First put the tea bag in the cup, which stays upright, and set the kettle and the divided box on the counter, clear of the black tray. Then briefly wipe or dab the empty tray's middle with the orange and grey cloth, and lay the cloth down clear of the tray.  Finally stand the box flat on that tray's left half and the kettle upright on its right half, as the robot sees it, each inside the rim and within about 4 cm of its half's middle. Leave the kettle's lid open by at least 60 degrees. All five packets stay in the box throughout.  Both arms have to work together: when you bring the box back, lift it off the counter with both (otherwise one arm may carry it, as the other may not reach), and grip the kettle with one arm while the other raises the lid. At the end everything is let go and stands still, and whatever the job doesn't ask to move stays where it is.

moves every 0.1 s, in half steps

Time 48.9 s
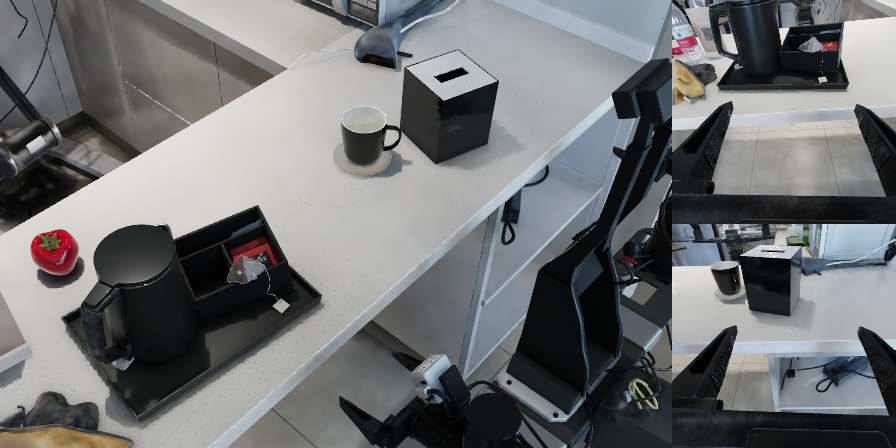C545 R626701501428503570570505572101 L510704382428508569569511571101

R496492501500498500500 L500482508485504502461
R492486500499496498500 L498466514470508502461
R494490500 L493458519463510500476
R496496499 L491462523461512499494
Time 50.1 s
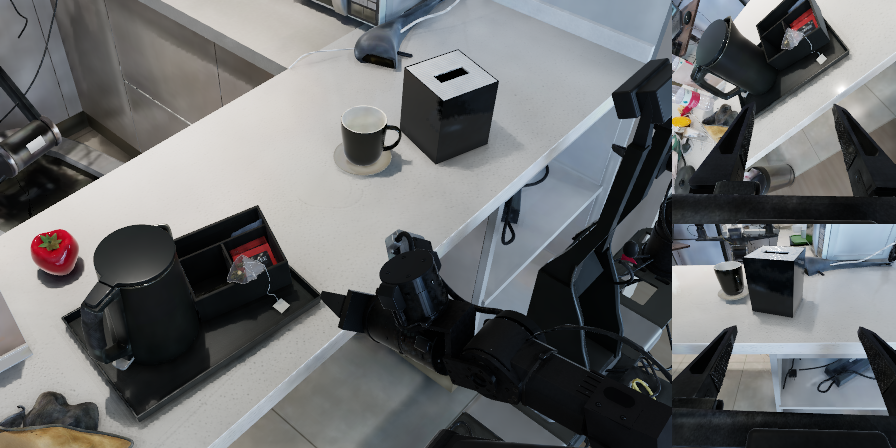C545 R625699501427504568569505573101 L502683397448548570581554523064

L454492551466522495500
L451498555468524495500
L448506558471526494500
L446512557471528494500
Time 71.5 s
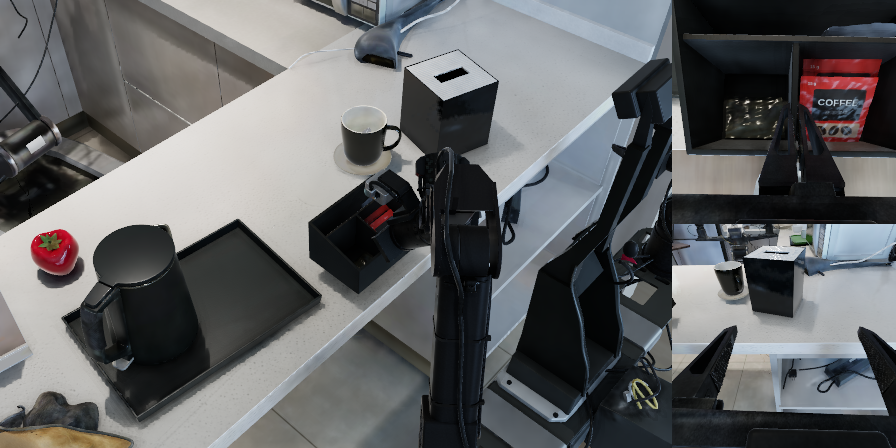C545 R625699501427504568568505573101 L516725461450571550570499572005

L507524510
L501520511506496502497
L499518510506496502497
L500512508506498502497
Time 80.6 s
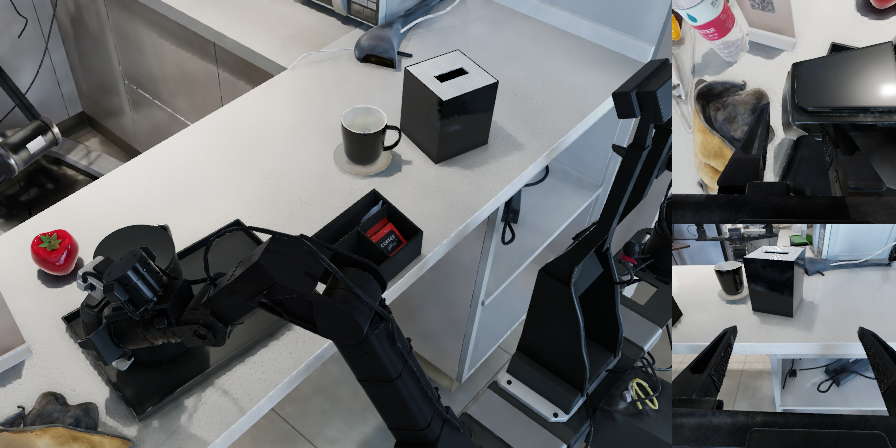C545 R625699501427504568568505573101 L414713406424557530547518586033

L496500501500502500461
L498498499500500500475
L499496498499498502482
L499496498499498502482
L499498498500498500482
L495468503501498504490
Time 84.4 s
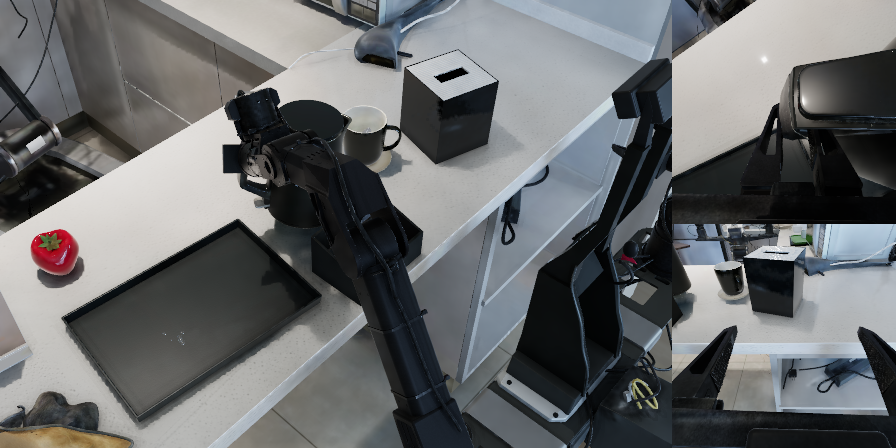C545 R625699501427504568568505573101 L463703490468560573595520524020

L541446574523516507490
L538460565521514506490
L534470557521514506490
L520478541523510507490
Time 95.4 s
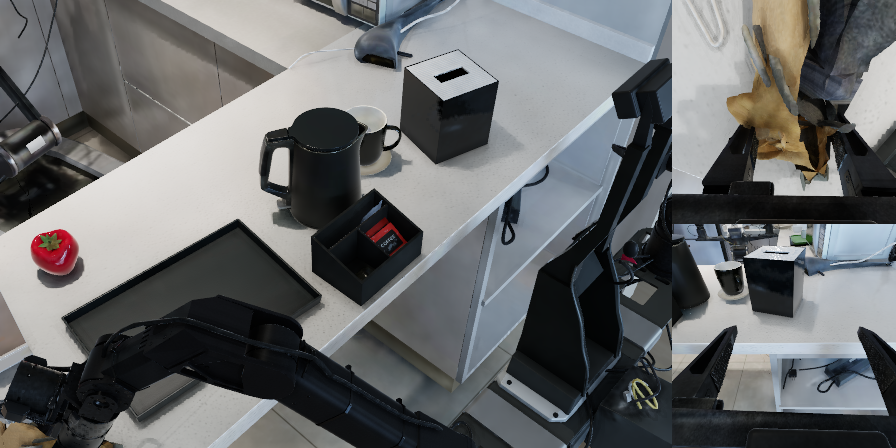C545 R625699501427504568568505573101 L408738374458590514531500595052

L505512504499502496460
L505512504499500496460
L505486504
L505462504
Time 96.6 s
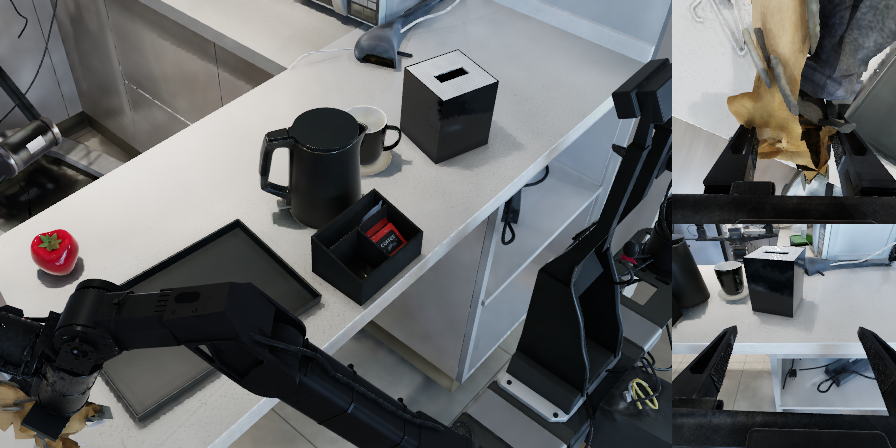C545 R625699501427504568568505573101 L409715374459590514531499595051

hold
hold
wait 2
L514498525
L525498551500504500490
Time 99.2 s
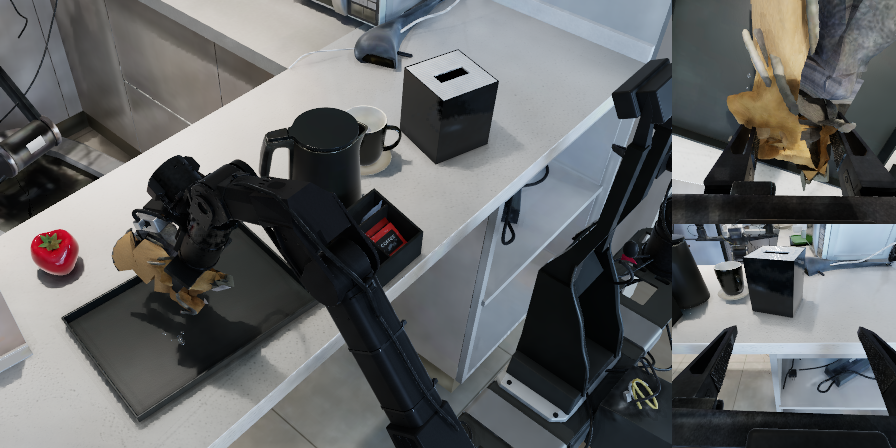C545 R625699501427504568568505573101 L443721437464591521549499587051

L506564500
L503556497
L500542500
L498534499
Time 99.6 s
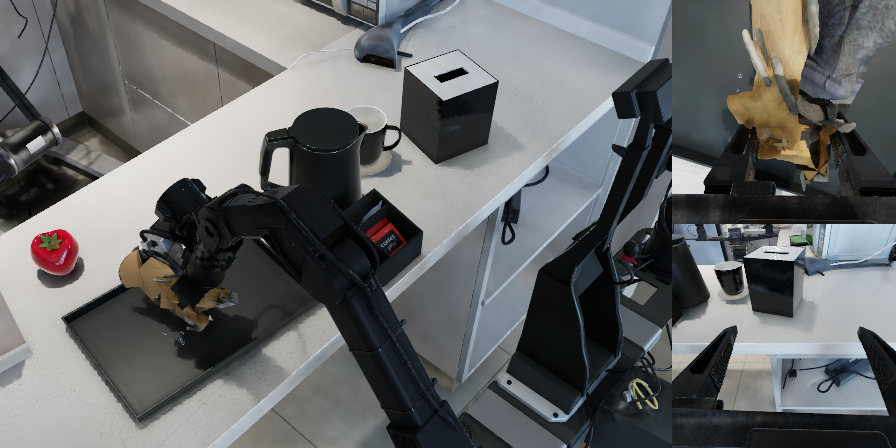C545 R625699501427504568568505573101 L443730437464591521549499587051

L498532499
L501528498
L500520500
L498514499
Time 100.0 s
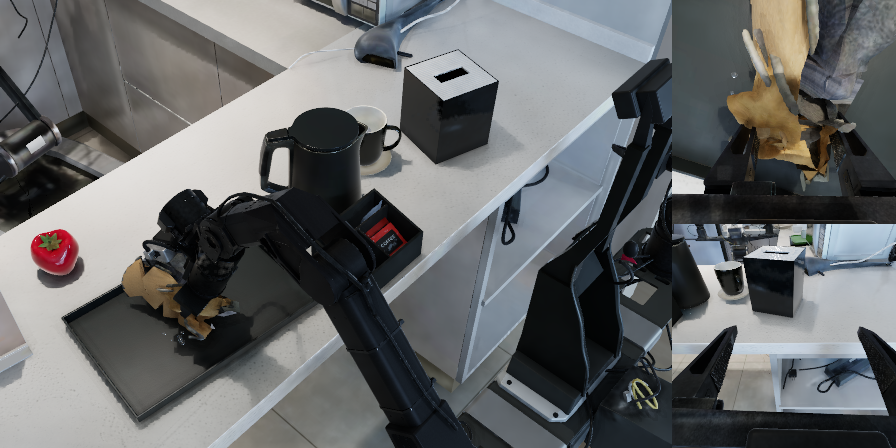C545 R625699501427504568568505573101 L443735437464591521549499587051

L498514499
L498516499
L498516499
L498516501
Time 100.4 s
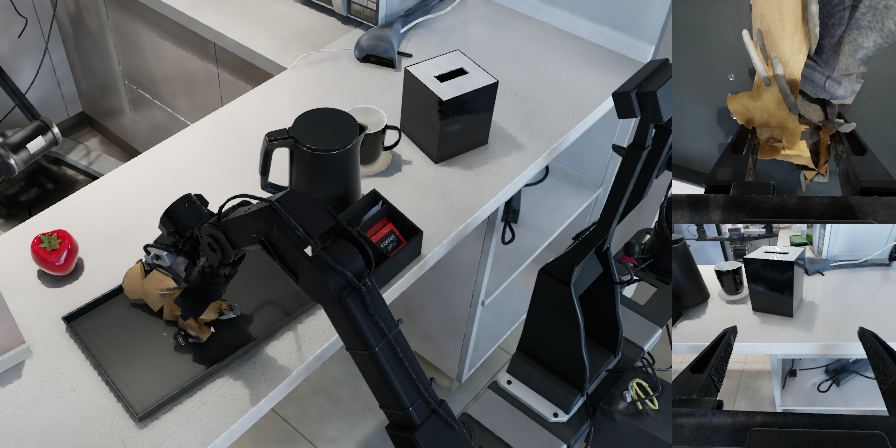C545 R625699501427504568568505573101 L443737437464591522549499587051

L500514500
L500512500
L501512498
L501512498
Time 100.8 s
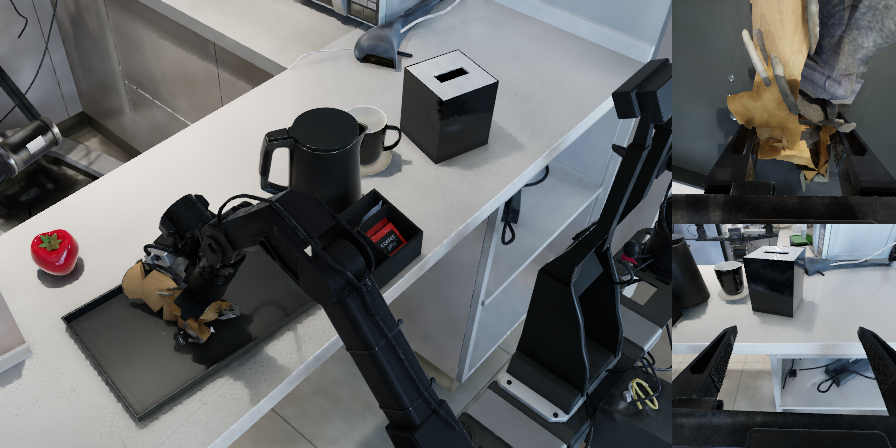C545 R625699501427504568568505573101 L443737437463590522549499587051

L500512500
L500512500
L501512498
L501512498
L500512500
L500512500
L501512498
L501512498
L500512500
L500512500
L501486498
L501458498
L500436500
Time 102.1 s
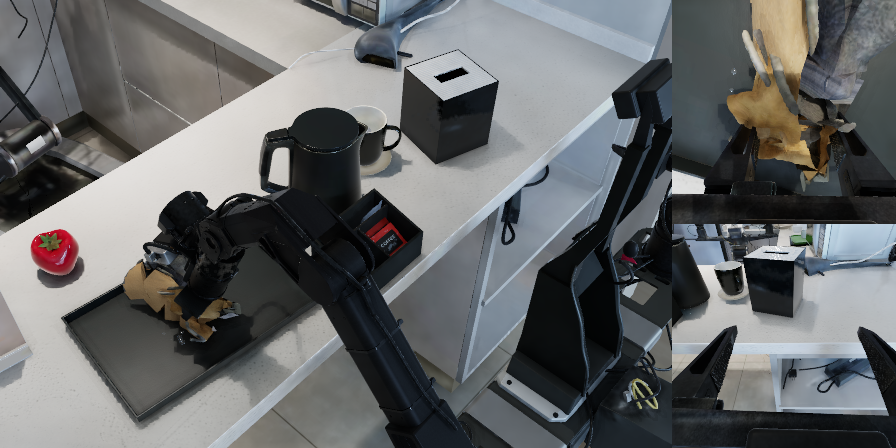C545 R625699501427504568568505573101 L444736436465592520549500587051

L495420505
L487416501503500505490
L481420495503500505490
L465442476
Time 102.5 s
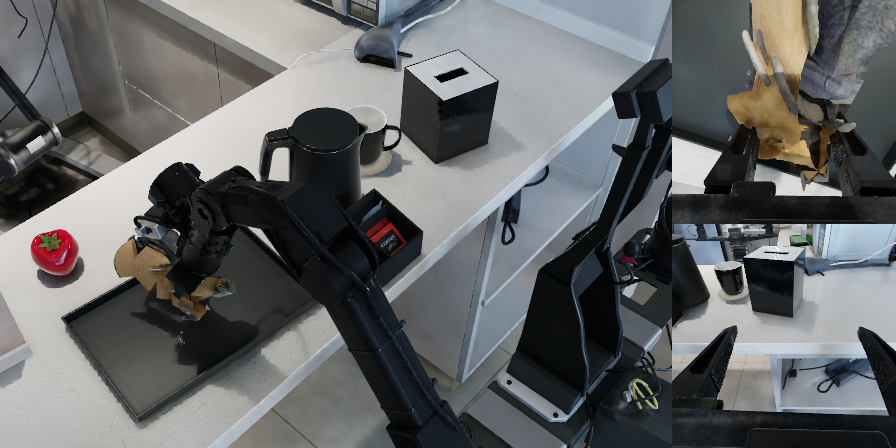C545 R625699501427504568568505573101 L442722436465591520549500587051

L449460460
L444478449
L447488445501496502490
L456502442500494500490
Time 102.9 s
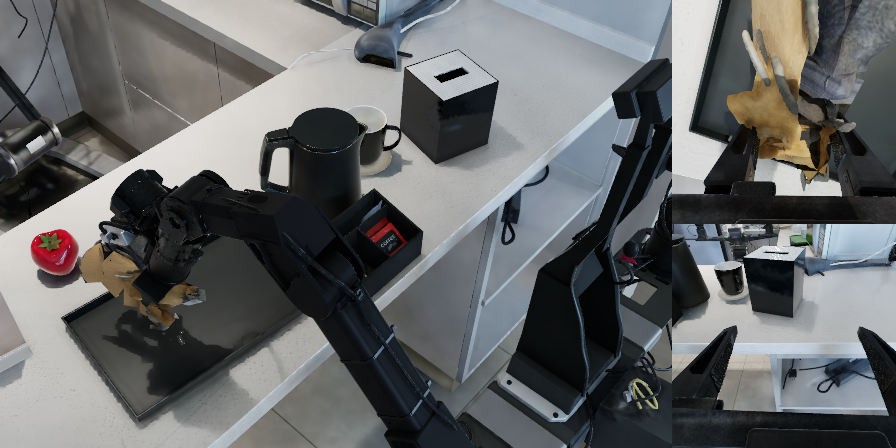C545 R625699501427504568568505573101 L432717426463590521548500588051

L461504439501494498490
L464504436500494500490
L465504432500492500490
L469506433500492500490
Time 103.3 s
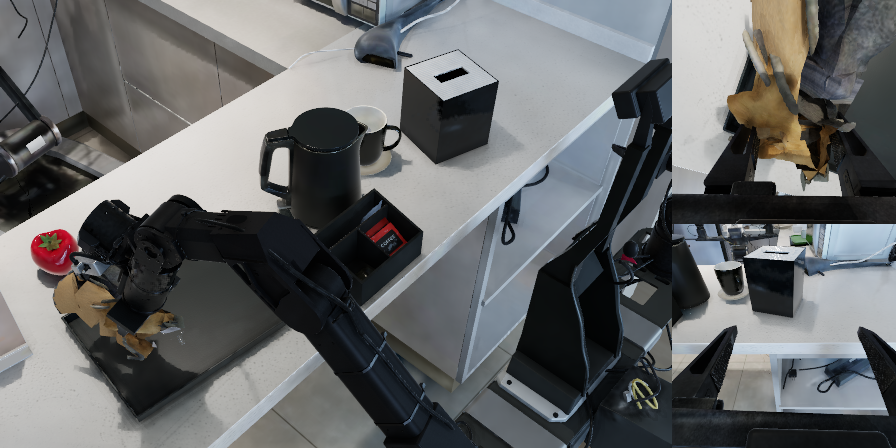C545 R625699501427504568568505573101 L426718414463591519545500589051

L469504433502492501490
L471506434502492501490
L472506432499492502490
L472508432499492502490
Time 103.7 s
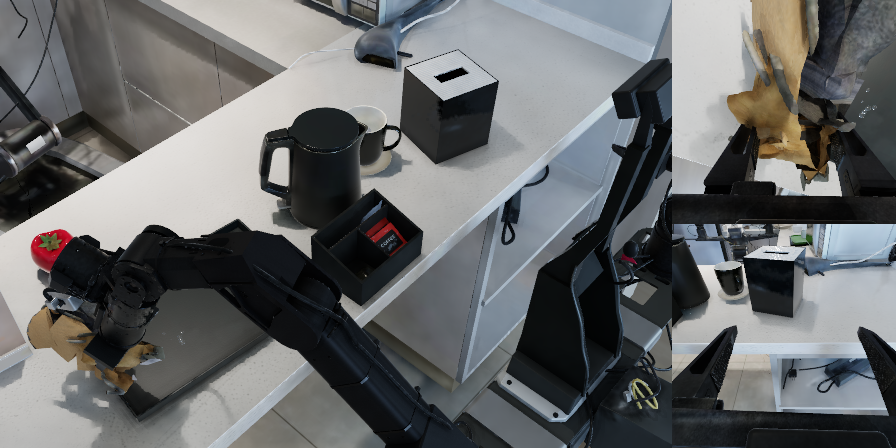C545 R625699501427504568568505573101 L421720403463591517541500591051

L472508432501492502490
L472510432502492501490
L474514432500492500490
L473518434500492500490
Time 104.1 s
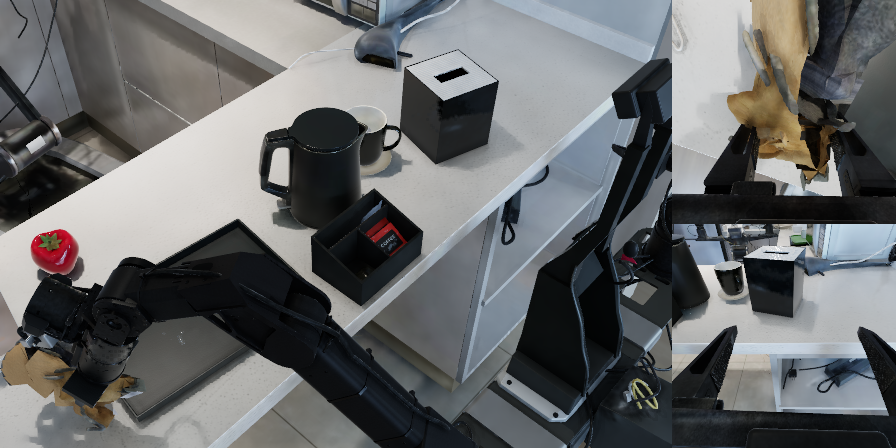C545 R625699501427504568568505573101 L415722388461591516536499593051

L473522436500494500490
L470528437500494500490
L469530439
L471540450500496500490
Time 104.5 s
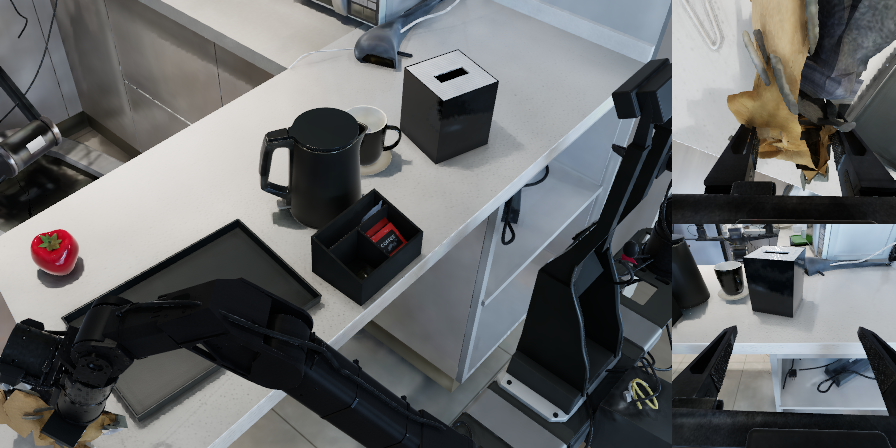C545 R625699501427504568568505573101 L410727377461591514533499594051

L473550457500494500490
L483552479
L494554492
L501534498500502500536
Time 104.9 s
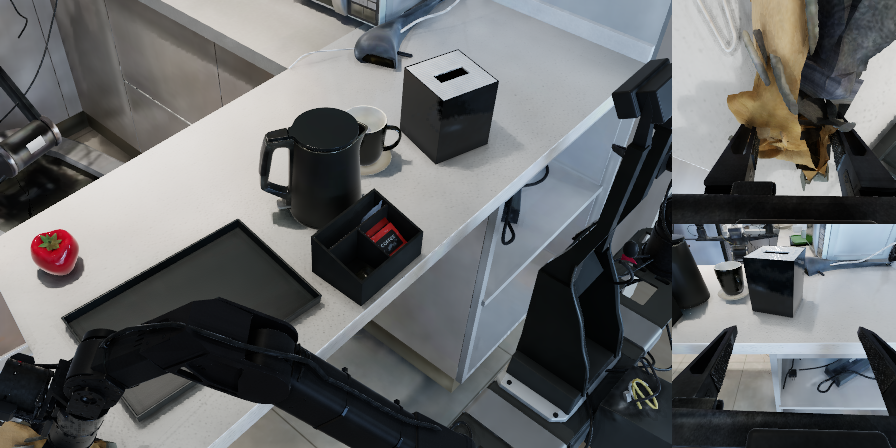C545 R625699501427504568568505573101 L407735372460591513531500595051

L500512500500502500536
L500500500500500500528
L499498502500500500508
hold
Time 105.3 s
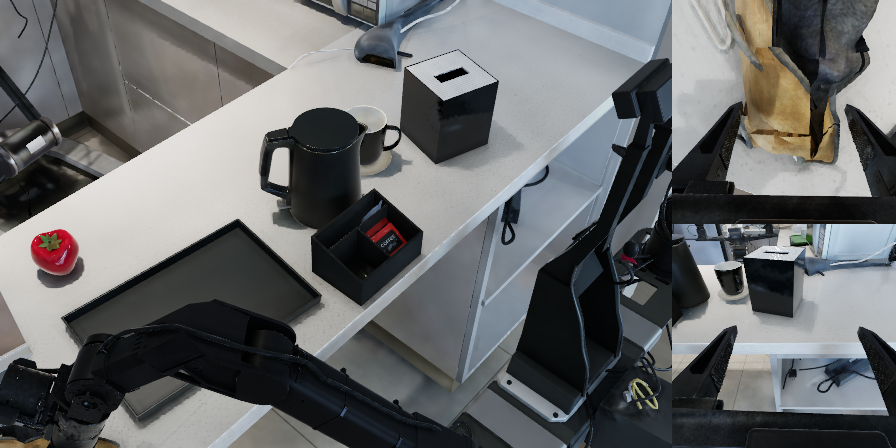C545 R625699501427504568568505573101 L407737372461591513532500595085

hold
hold
L503478497
L509460496
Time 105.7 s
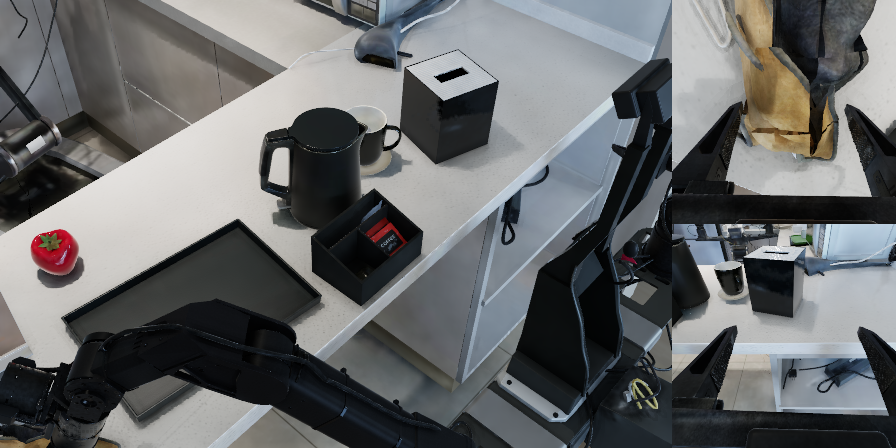C545 R625699501427504568568505573101 L408736372462591513532499595085

L509446496
L510438495
L508440494
L508444494
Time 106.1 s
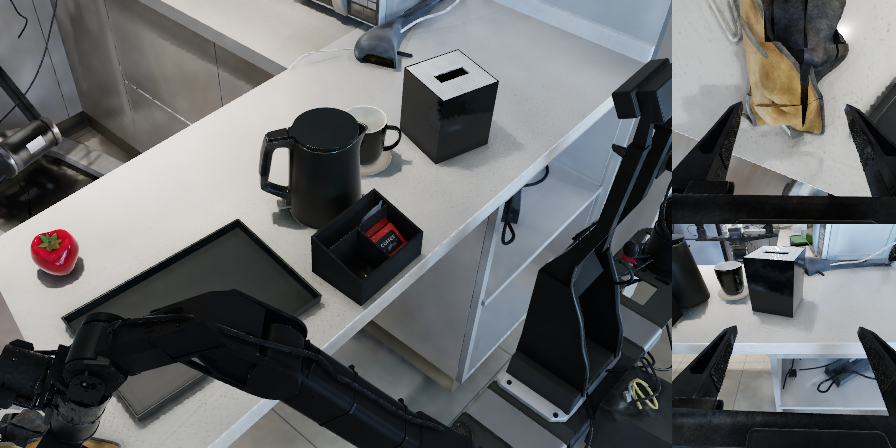C545 R625699501427504568568505573101 L410726372462591513532499595085

L504466495
L501484496
L501496498
hold
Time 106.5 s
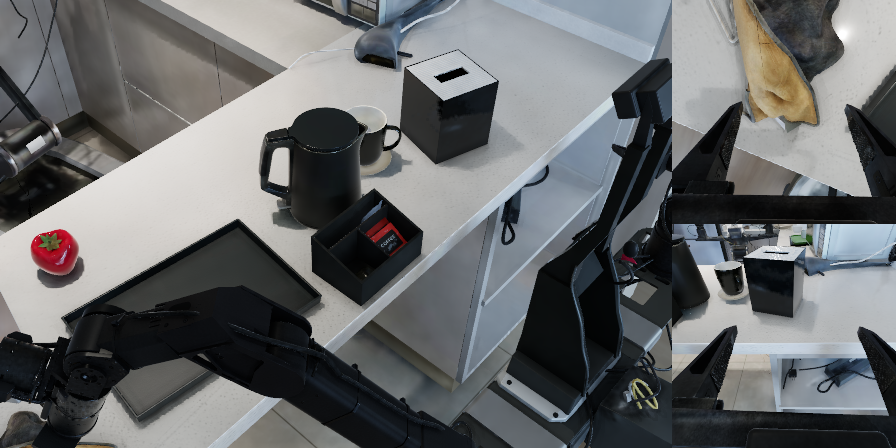C545 R625699501427504568568505573101 L410723372460591513532500595085

hold
hold
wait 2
R487478501501494498500 L510476507501504502500
R472456502500486494500 L520454518503508505500
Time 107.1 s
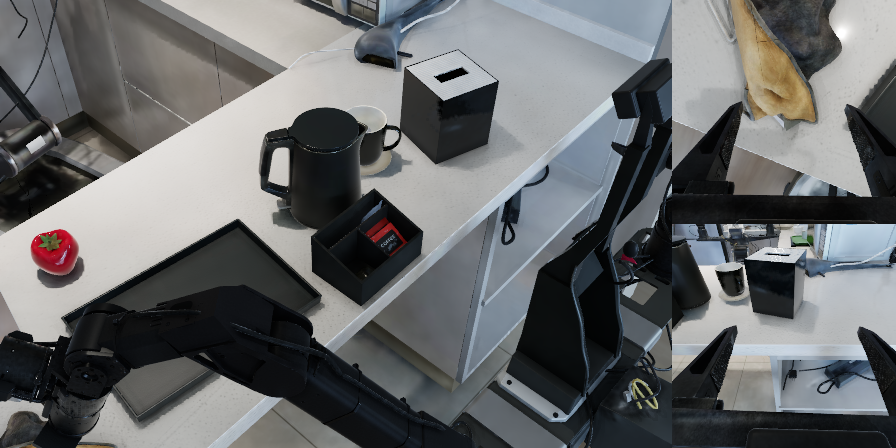C545 R623697501426505567567504574101 L412721372461591514533499594085

R462442504498482491500 L529444537504510507500
R458440502498482493500 L533450551504512507500
R457442504498484493500 L536462564502514507500
R454446508500484494500 L535470566504514507500
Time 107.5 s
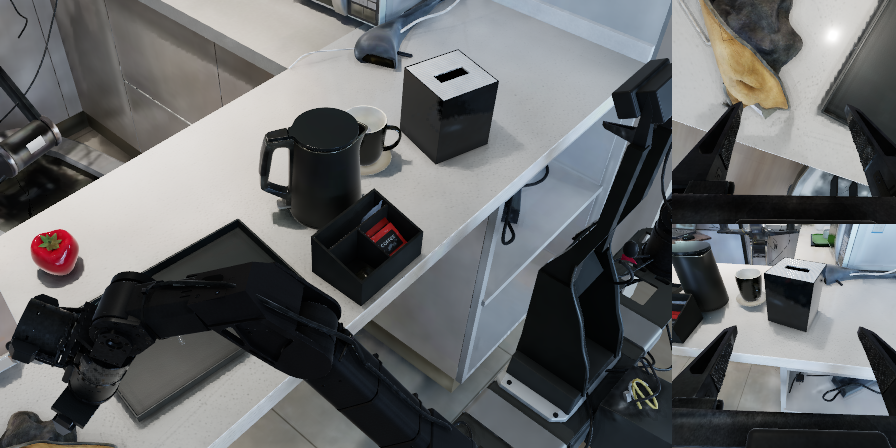C545 R615686502419509558559501581101 L418714381459589520541499591085

R450448509500482494500 L535476568504514507500
R447452510498480493500 L537480567504514507500
R448456516498486493500 L537482569504516509500
R451460527500494494500 L536484571505518510500
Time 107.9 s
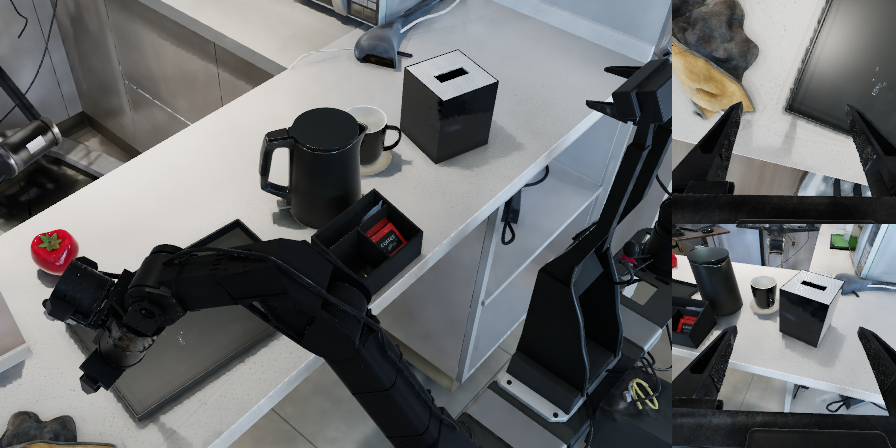C545 R607678504415513551551500586101 L424711392457587525549499587085

R436464507500480494500 L536486571506518508460
R436466513499484496500 L535488568506518508460
R435470510497482495500 L534492570505520510470
R433476510498482493500 L536494571505520510489
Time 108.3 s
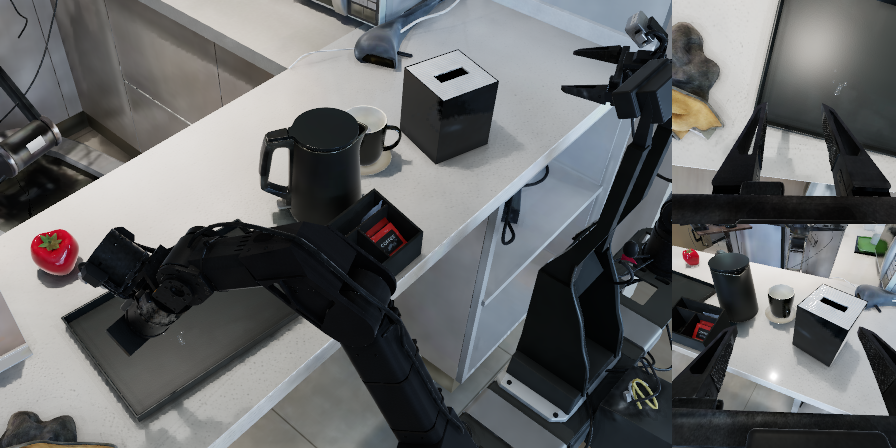C545 R593671506409518538539499592101 L431710407456583535561499579043

R432480512500484494500 L536494571505522510500
R430484511499484496500 L536494571507524510500
R431486509499484496500 L537494569507524510500
R429490509499486496500 L537496569505524510500
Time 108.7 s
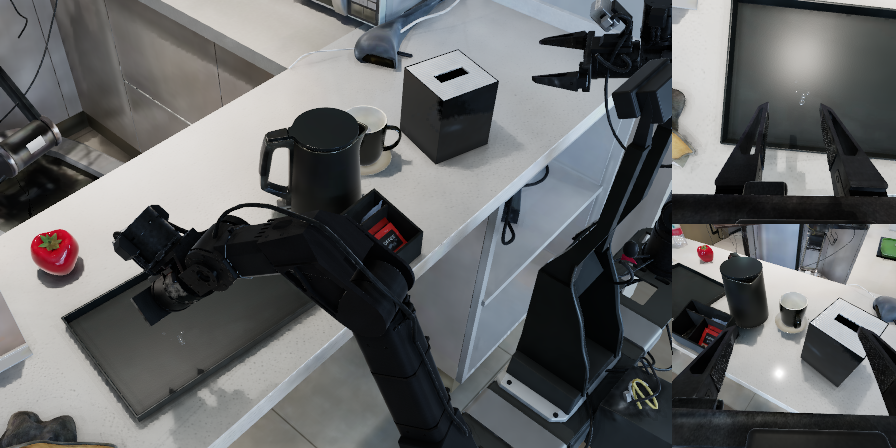C545 R580668509407521529529498596101 L437709420457578545572500569042

R427494506499486496500 L536496571507524512500
R427498506499484496500 L536496571507524512500
R428502504499484496500 L537498569505524510500
R428504504499486496500 L536498571505524510500
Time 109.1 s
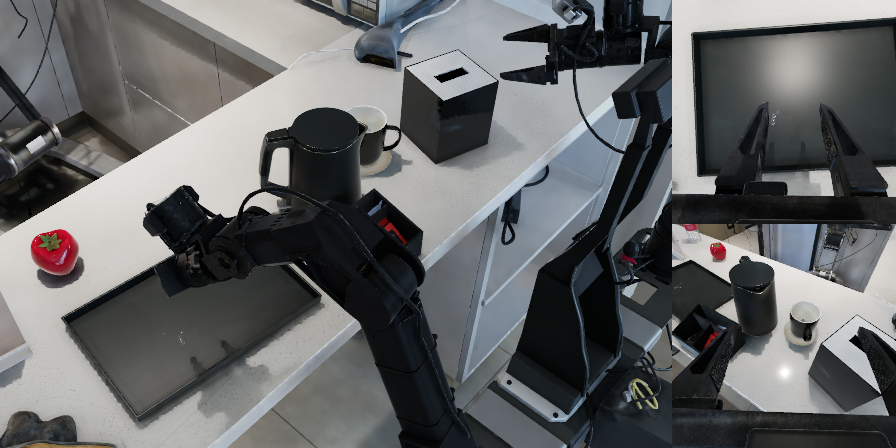C545 R568668510405524521521498598101 L443709431459574554581503558042

R427508500499486496500 L536500571505524510500
R427510500501486496500 L536502571505524510500
R430514499501484498500 L535504568506522508500
R430518499499484498500 L537508569504522507500
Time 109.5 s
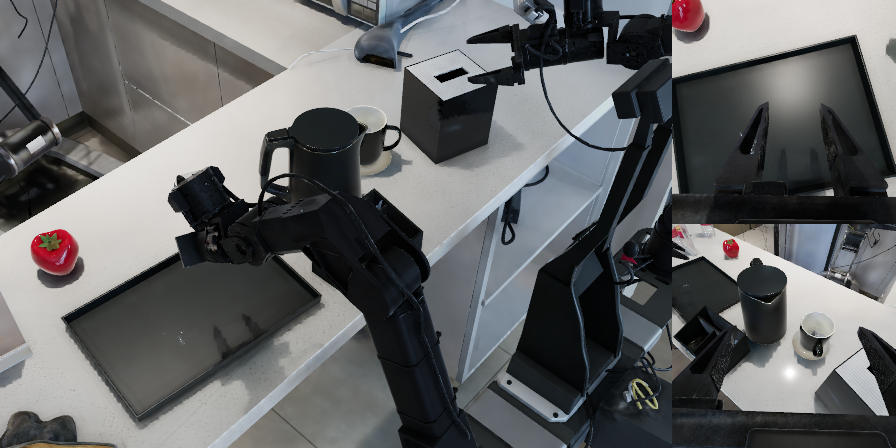C545 R554670511404526512511498599101 L449707445462567563589507545042

R430522497499486496500 L536508571504522507500
R431524495499486496500 L538508571504520507500
R434526492499486498500 L536506571504518507500
R434528492499488498500 L536504571504518507500
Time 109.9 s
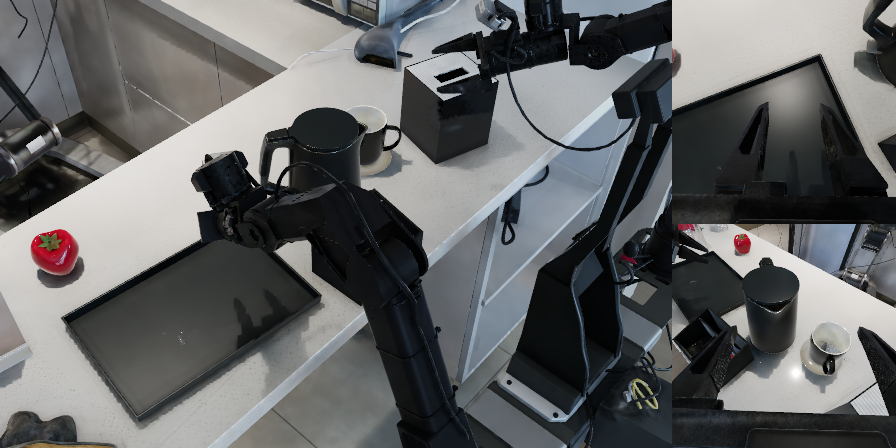C545 R540675510404529502502499600101 L457708459469563571594511532042

R434532490499488496500 L534504570504518507500
R435532488501486496500 L534504570502516507500
R437536486501486498500 L534504572503514505500
R442538485499486498500 L534502570503514505500
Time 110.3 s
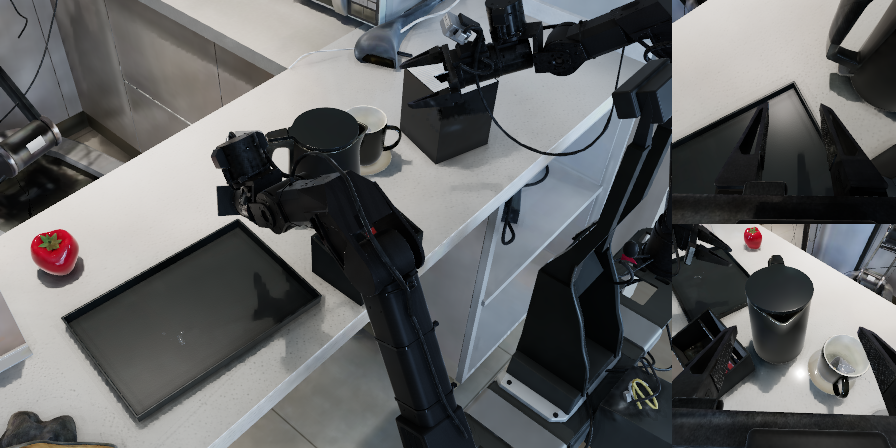C545 R527682508405531494493499600101 L463707472474560576596515522042

R463524490499492498500 L521504543501508502500
R468520489500494500500 L518506538501506502500
R466520488500492500500 L520502541501506504500
R466520488500492500500 L523502544501508504500
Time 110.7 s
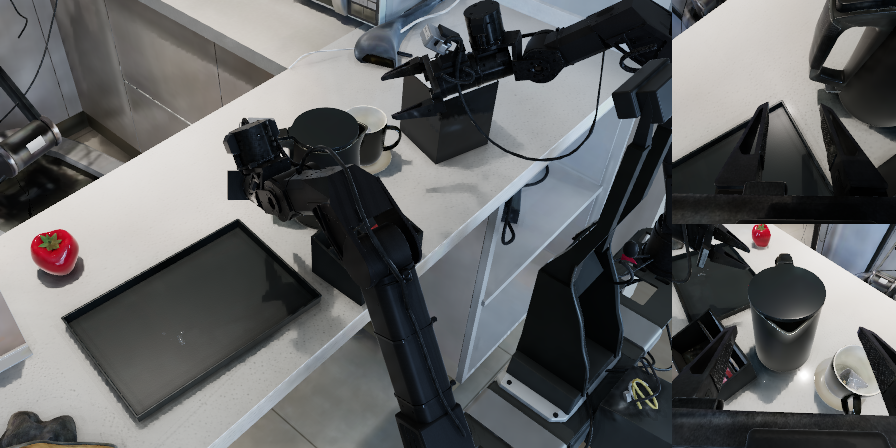C545 R521686507406532489489499599101 L467706480476558578597517518042

R477520491 L518504530499506502500
R482514491501494498500 L512506522500504500500
R482508491 L510504522
R483506493 L512504522499502502500
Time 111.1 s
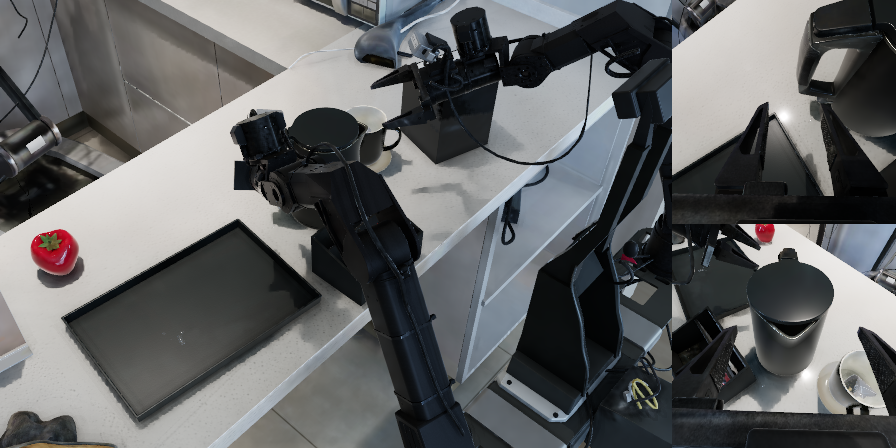C545 R517689506406533487486499599101 L469706484477557579597518515042

R486508492500496500500 L511504520499504502500
R487510494 L510504517
R487508494 L510504515
R488506492500496500500 L512504516500502500500
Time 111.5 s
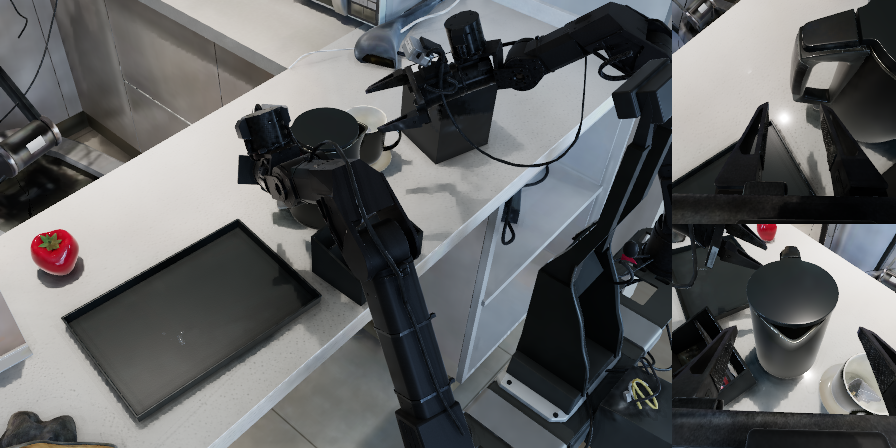C545 R515691505407533486485500599101 L471705487478557579597519513042

R488506492 L510504515
R493502496 L505506510
R497500495 L505506505
R497498495 L503506503
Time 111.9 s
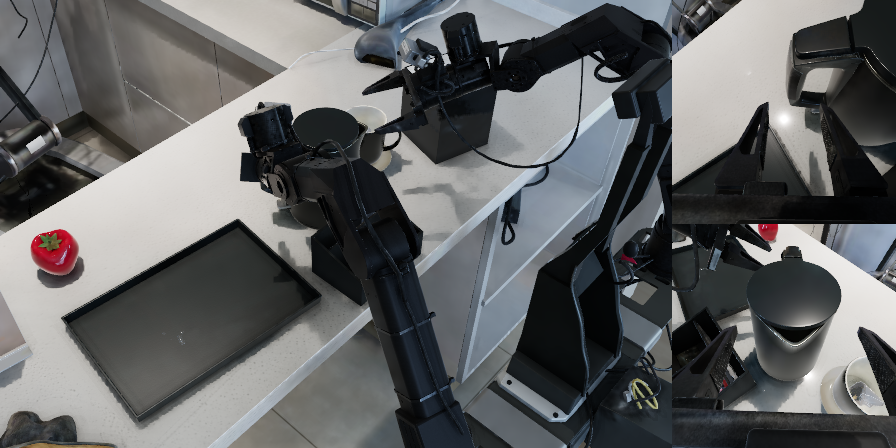C545 R514692505407534485484500599101 L471706488478556580597519513042

R499498496 L503504503
R499498496 L503504503
R499498496 L501504502
R499500496 L501504502
R497500495 L503504503
R499500496 L503504503
L503504503
L503504503
R499500496 L503504503
R499500496 L502504501
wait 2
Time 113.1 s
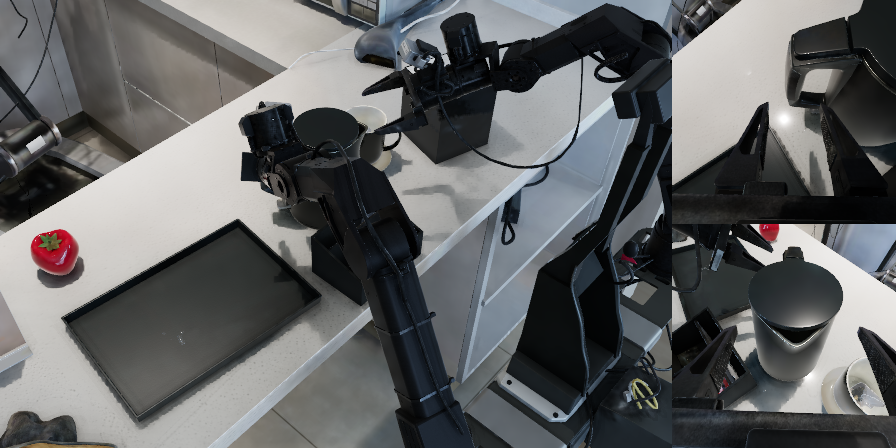C545 R514692505407533485484500599101 L471706488479557580597519513042

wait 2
R492508500 L497514518
R484518498 L493526533
R480524498 L492536541
R482522499500502500500 L493536538
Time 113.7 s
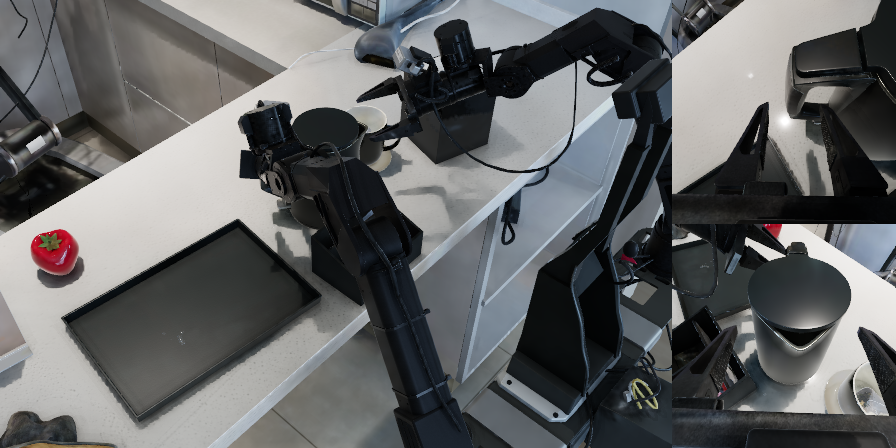C545 R512695504407534484483500598101 L470709494478556580597519513042

R485514500 L496530528
R487508501 L496522522
R489508501 L495518517
R491506504500504500500 L495514517
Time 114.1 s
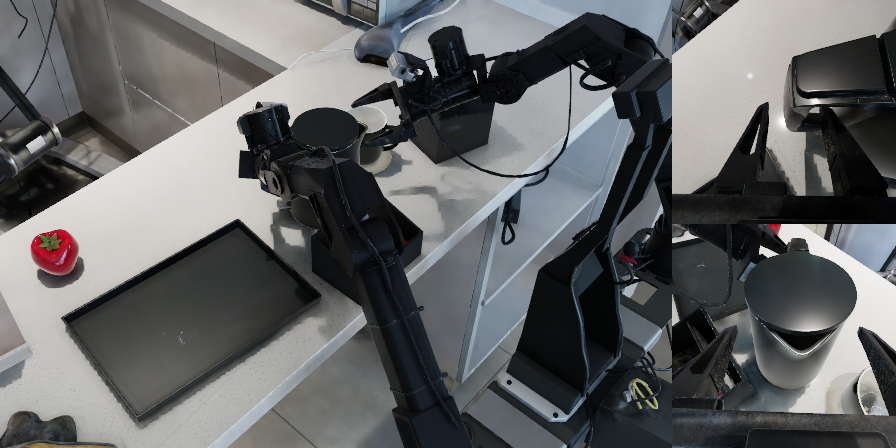C545 R510698504407534484483500599101 L469713498478556580597519513042

R491506502 L498514514
R494502500 L499512512
R491504502 L500508508500498500460
R487506502 L501504504500498500460
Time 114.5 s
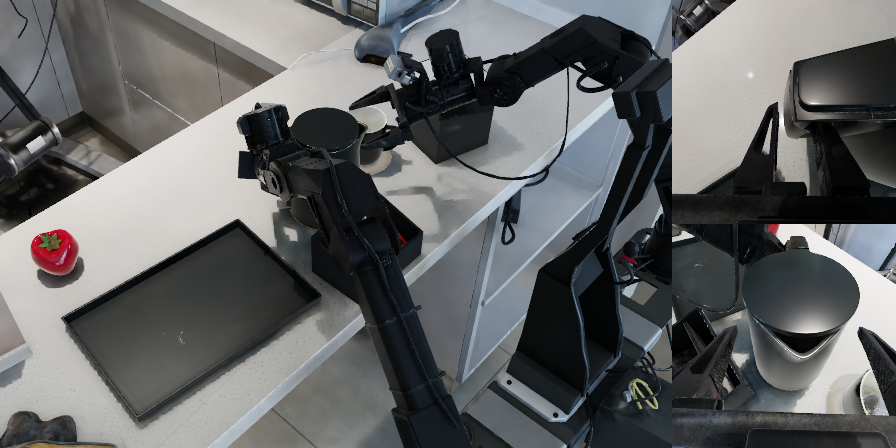C545 R508699503407534485484500599101 L469715500478557579597519513023

R487508501 L503502503500500500474
R493504502 L498502501500500500482
R497500503 L498502501500500500482
R497496503 L498502501500500500482
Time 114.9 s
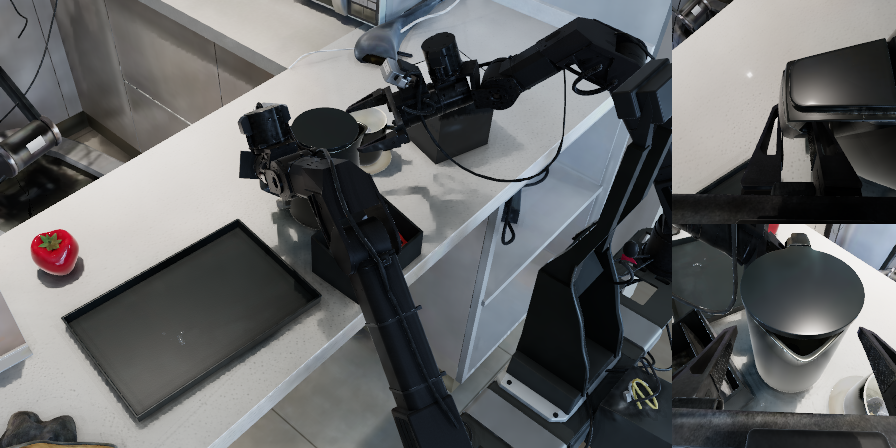C545 R507700503407534485484500599101 L469715500478557579597519513019

R499496504
R499498504
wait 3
R482496505499504502500 L500500500
R467494505499506502500 L502500501
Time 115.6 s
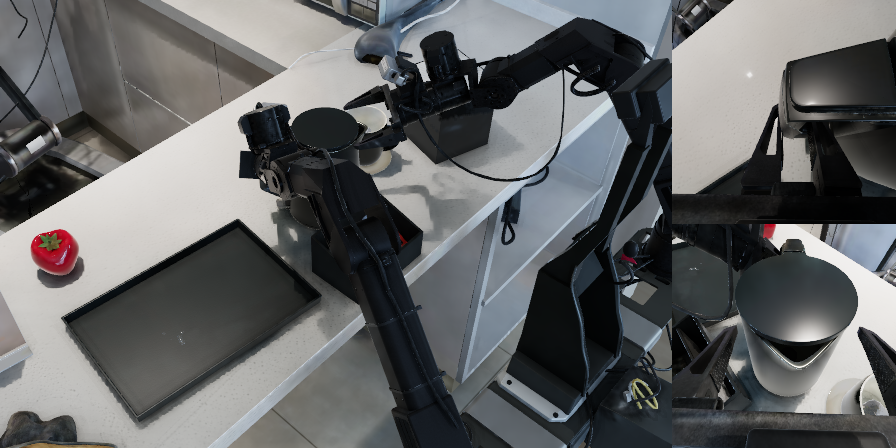C545 R505699504406533487486500599101 L469715500478557579597519513019

R473498501
R485502496
R494500498498500499486
R498500499500500500487
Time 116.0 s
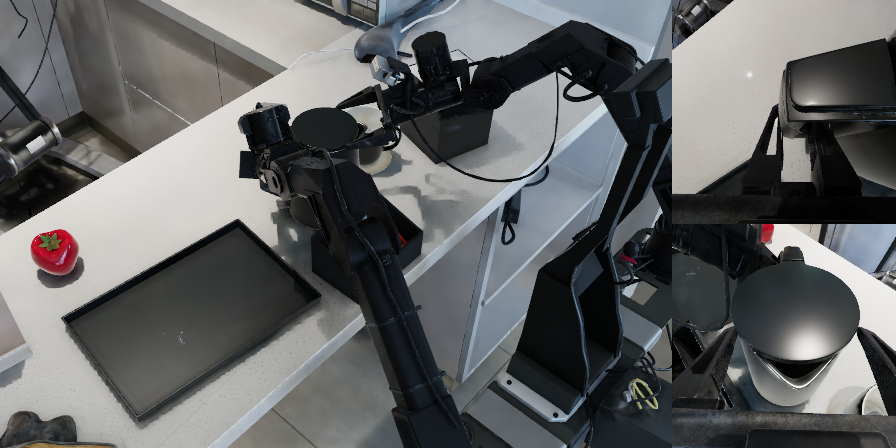C545 R502699504406533487486500599100 L469715500478557579597519513019

R498500501500500500489
R498500501500500500489
R499502502500500500489
R498488501
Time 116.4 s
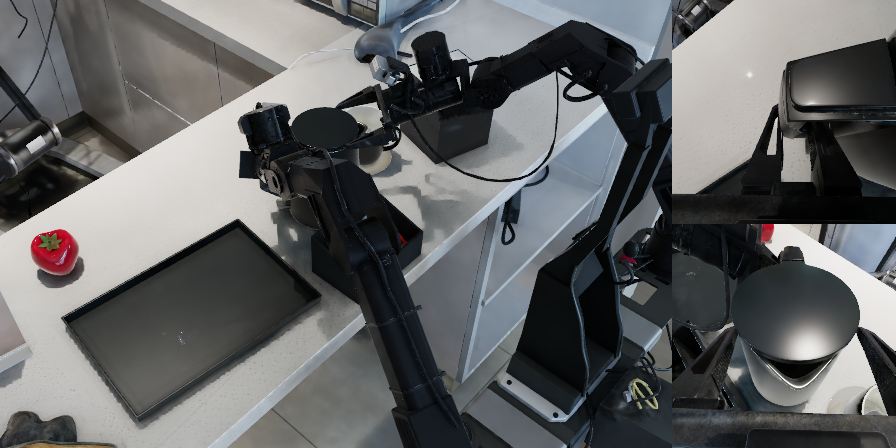C545 R502699504407533487486500599100 L469715500478557579597519513019

R498474501
R493458502
R487450501
R491456502499502504514
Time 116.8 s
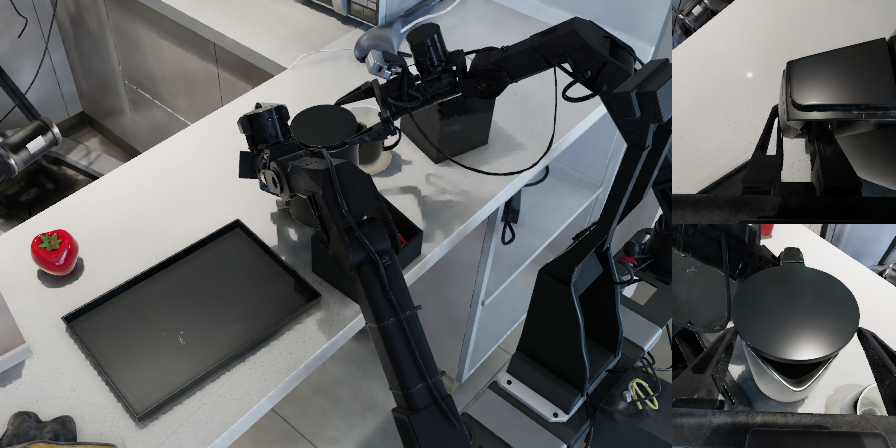C545 R502696504408536487486501599100 L468715500478557579597519514019

R496464501498502508500
R516482502
R534504505
R530524504
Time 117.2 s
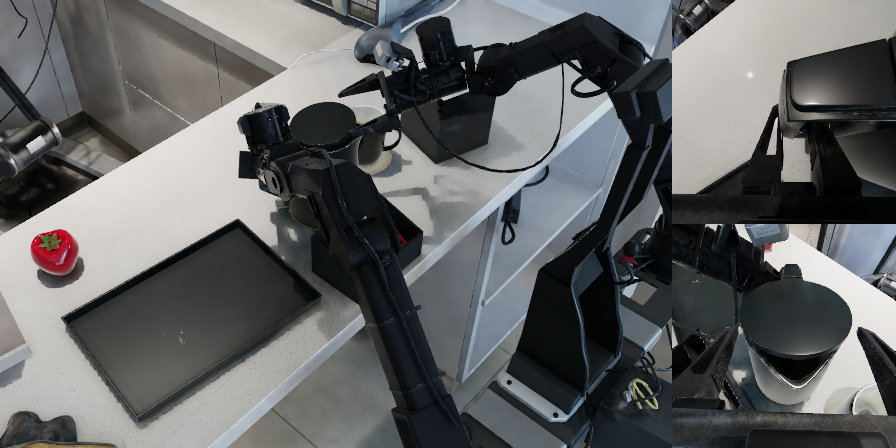C545 R503692504406532487487500599100 L468715500478557579597519514019

R515536504
R502528501501498498468
R496520499501498498468
R486504498499500502480
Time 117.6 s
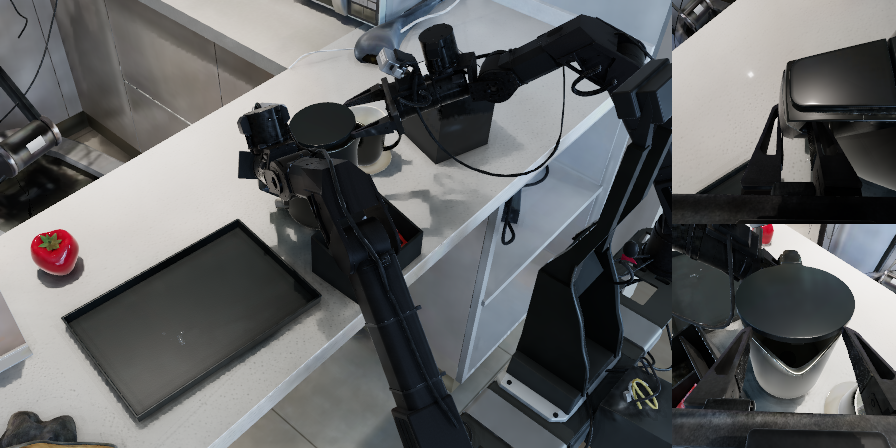C545 R505695504406533487487500599074 L468715500477557579597519514019

R476496497499500504493
R468472497500500508495
R464450496499500512500 L512500503
R457440496500502515500 L519502505500506500490
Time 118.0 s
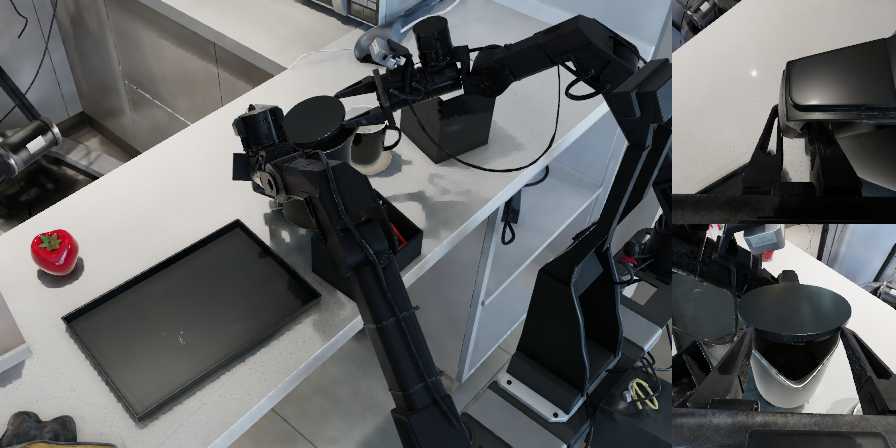C545 R500688504405527486486500599070 L465715499475556579597520517020

R453450497500502515507 L521502508498506499490
R467482499498502506500 L521502508499506498490
R468498501499500502500 L521504506499506498490
R466500501499500502500 L521504506498506499490
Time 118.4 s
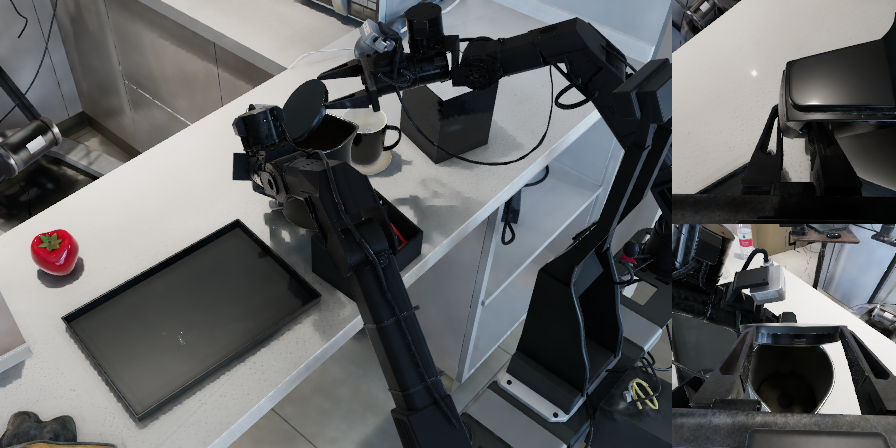C545 R493679502403518486485499599069 L465715499475557578597520517019

R465506500498502501500 L521502508500506500490
R475512501 L521502506501506498490
R479516502499502498500 L521502506499506498490
R480520503 L521502506498506499490
